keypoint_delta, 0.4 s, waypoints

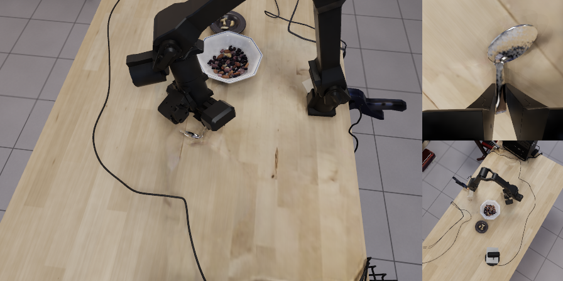R -8 570 332, 25 93 -26, -59 36 72, 10. Camera 597, 0 89 45, 100 0 0

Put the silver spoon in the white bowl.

R499482500497502506507496493
